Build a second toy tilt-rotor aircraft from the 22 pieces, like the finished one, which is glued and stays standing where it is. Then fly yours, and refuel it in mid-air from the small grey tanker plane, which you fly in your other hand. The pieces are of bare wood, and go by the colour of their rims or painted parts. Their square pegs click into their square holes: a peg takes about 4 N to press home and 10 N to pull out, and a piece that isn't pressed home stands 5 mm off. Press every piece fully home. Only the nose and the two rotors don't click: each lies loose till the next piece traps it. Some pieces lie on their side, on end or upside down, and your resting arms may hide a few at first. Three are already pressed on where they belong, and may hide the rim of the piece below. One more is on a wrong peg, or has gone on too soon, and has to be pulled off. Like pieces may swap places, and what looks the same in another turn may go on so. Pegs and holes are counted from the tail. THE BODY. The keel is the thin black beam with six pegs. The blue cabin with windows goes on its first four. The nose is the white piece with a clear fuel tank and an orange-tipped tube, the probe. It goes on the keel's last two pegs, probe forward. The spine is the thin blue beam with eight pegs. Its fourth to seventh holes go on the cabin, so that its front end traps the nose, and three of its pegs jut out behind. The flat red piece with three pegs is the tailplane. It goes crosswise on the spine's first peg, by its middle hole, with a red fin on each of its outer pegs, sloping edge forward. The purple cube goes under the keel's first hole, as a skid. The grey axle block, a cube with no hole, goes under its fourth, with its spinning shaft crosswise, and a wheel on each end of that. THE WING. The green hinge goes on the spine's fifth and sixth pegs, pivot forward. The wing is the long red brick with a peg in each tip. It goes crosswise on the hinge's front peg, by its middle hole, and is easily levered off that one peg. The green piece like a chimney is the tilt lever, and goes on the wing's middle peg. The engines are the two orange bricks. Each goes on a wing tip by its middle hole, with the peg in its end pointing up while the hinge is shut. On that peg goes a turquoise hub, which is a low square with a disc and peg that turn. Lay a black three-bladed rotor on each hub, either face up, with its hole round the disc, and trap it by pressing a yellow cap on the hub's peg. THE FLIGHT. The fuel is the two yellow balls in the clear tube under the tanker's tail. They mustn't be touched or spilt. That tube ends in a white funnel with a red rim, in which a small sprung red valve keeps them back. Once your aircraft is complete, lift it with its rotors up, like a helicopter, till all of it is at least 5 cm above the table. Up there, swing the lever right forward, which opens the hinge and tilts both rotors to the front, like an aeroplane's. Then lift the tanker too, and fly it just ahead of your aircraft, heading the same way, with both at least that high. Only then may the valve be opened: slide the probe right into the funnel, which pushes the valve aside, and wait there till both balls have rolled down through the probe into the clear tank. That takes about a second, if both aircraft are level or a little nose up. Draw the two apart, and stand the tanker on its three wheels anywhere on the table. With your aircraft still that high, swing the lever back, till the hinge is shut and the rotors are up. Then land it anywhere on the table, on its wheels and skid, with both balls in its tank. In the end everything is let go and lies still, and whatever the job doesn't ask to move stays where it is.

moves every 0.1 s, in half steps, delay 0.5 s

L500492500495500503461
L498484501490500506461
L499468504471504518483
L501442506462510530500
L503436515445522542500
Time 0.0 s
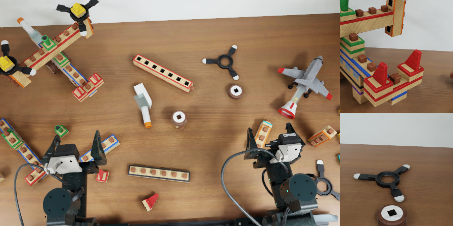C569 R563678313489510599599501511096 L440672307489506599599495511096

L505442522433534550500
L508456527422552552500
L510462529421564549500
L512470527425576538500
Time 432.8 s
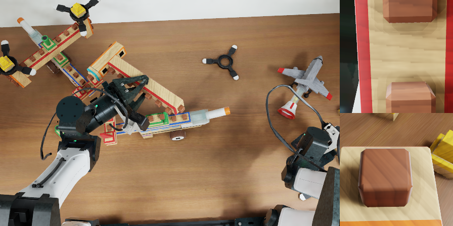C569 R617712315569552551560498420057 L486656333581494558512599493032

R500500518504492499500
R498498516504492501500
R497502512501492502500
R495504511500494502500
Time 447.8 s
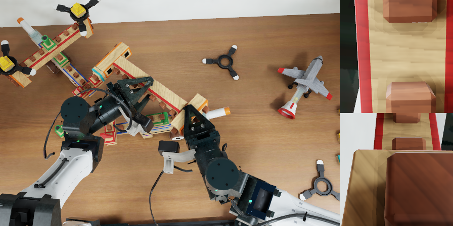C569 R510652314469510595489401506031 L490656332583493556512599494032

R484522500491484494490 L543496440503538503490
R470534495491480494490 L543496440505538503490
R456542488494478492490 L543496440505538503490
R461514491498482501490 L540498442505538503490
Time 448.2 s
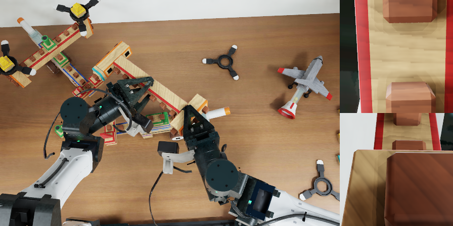C569 R510651314470509595488401506031 L490655332583493555512599495032

R468488497501488506490 L540496442503538503490
R470494495497488503490 L532500450501532502490
R475504494496488501490 L524502460501528502490
R482498498498494501490 L507506479498514501490
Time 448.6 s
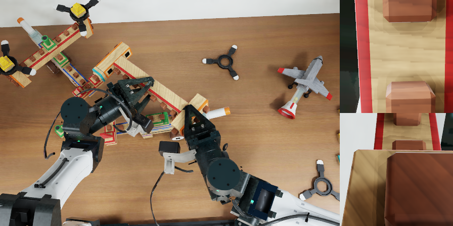C569 R510651314469509595488401506031 L490655332583493555512599495032

R492494500497498503490 L492508498496502501490
R500494502498504501490 L488510507494496499490
R507494506500508502490 L482510516494490499490
R503498507498508500490 L485508513494490499490
R501498506498506500490 L489508512494492499490
R499498506 L490506508496494499490
R497498503 L493506504496498499490
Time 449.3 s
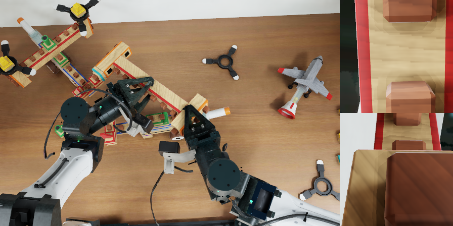C569 R510652314469509595488401505031 L490656332583493555512599495032

R497498503 L493506504
R497496503 L493506504
R499496506 L493506504
R499496506 L492506506
R499496506 L493506504
R499496506 L493506504
R499494504 L493506504
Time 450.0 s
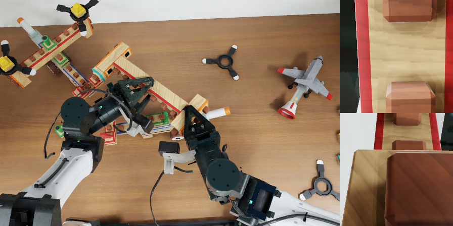C569 R510652314469509595489401506031 L490656332583493555512599495032

R501496502 L495506503
L500504502
L500504502
hold
hold
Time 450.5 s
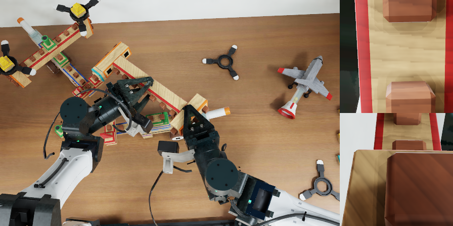C569 R509652315470509595488401506031 L489656332583493556512599494032

hold
hold
hold
hold
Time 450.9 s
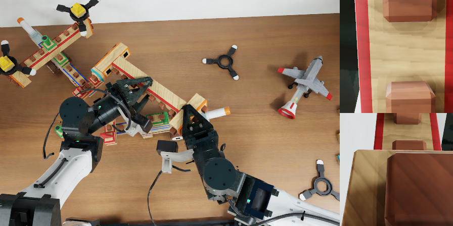C569 R509652314471510595488401507031 L489656332583493556512599494032

R502498500500500500525
R502498500500498500525
R500498500500498502521
R494496499
R494496499
R494496499
R499492485501494502500
R505486470503492505500
R517480444503490507500
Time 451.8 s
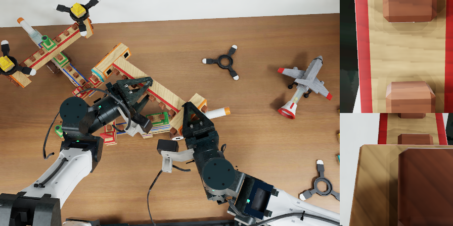C569 R510652315472510596488401507055 L489656332583493556513599493032

R524484423501488506500
R534504436500498502500
R539512456498506500500
R535534482496512489500
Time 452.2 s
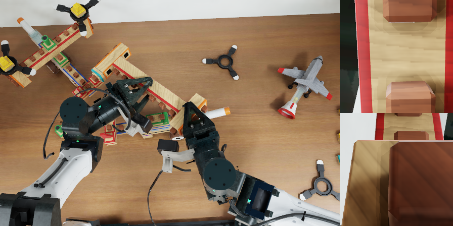C569 R510651314472509595489401507055 L489656332583493556513599493032

R528542494497514487500
R518538500496510489500
R511534498498506491500
R507528497499504494500
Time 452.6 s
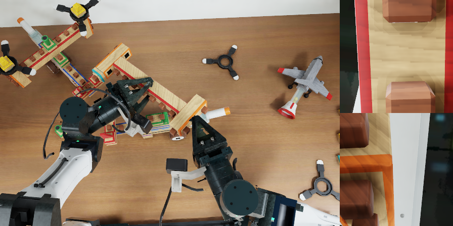C569 R514645303464506593494400505056 L489656332583493555513599493032

R505526497499502494500
R503526497499502494500
R501526496499500494500
R501520496
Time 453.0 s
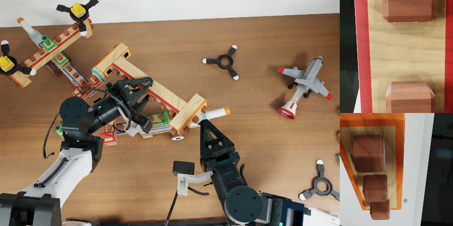C569 R518646302470508595492401506056 L489656332583493555512599493032

R500510498
hold
hold
hold
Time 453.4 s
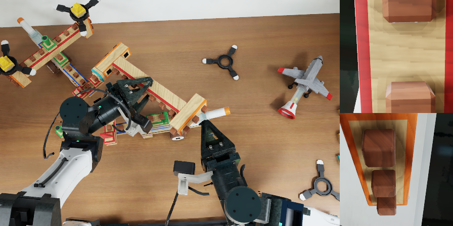C569 R518648302471509595490401506056 L489656332583493556512599493032

R500496490500498502500
R503490480501494506500
R521494497499506504500
R541500520495518503500
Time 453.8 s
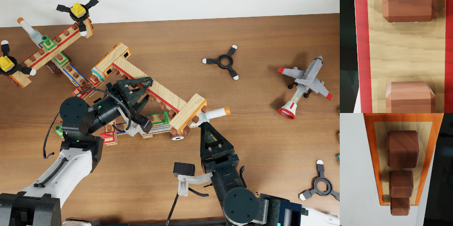C569 R518649302471509595489401507056 L489656332583493556512599493032

R564506552488532505500
R579506576483542512500
R593500586479546528500
R593496586477544538500
R596504574475542545500
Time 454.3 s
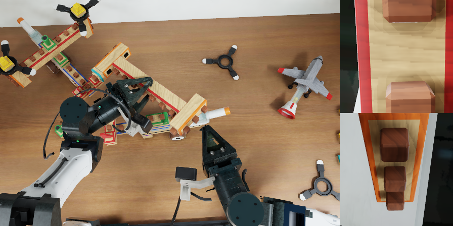C569 R519649300470509595490401506056 L489656332583493556512599493032

R596510564475542552500
R598512548478542557500
R600512538482544559500
R602512522485546562500 L509496506498502500490
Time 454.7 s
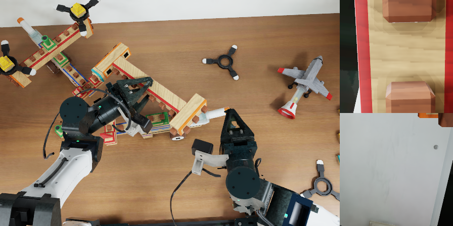C569 R538654314501520598495402520056 L489656332583493556512599493032

R602514514487550565500 L518492512494504499490
R599514499491552566500 L542478530483506494490
R596512492495556567500 L561454547478506489490
R589510478499558567500 L586440561462504485490
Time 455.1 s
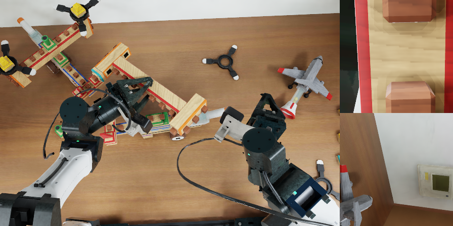C569 R557659322523535591518407532056 L489656332583493556512599493032

R587508471502562568500 L599442567448502484490
R579506459507566567500 L613450560434498484490
R575506454511568568500 L618456550427494487490
R564502447515572567500 L621460528424488492490
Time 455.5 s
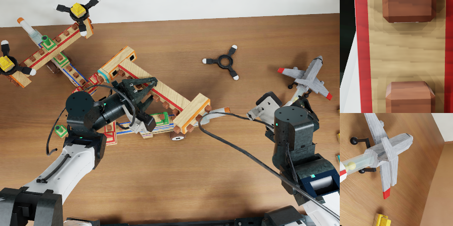C569 R581666320542555572556422528056 L495658335585500553512597480032

R556500443517574566500 L624462515423484496490
R542496444522574563500 L622462490423480503490
R533494446525574559500 L617464474426476507490
R518492459525564553500 L605466449431472513490
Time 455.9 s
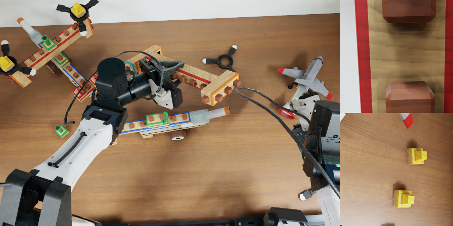C569 R599671310548572551582443502056 L513656344586519548514581443032

R507490469524556547500 L596466434434468517490
R497486485522542538500 L576468413441464525490
R493484494522532530500 L562470404448462531490
R490482506518520521500 L534476399459462536490
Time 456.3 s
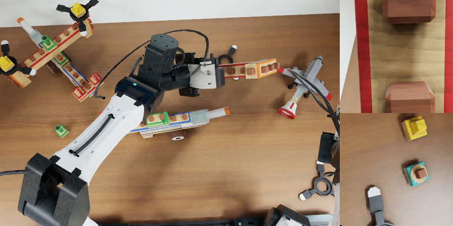C569 R608675298544583534589467467056 L531658341581545538513549414032

R489484510515512516500 L515482403467460537490
R493482511512506511500 L492502420477462538490
R498480510511504507500 L482520436483466537490
R500480510509502504500 L471562458488470534490
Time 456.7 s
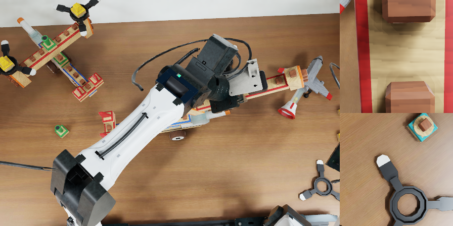C569 R610676290534590527579488440056 L546659325563574522518513403032

R500480510509502504500 L467594474490472533490
R502480511507502504500 L465634482492478527490
R500484508505502503500 L466646486496486518490
R499492504 L474628488501492504490
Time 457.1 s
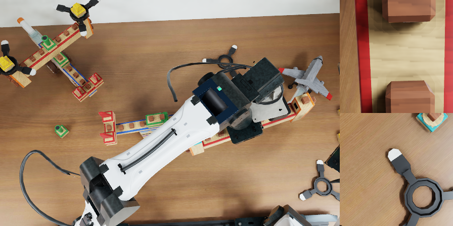C569 R608677289530591528576495435056 L546662306537592511531499405032

L478596489505496495490
L493556496507496487490
L498534500508498485490
L505518503508498485490
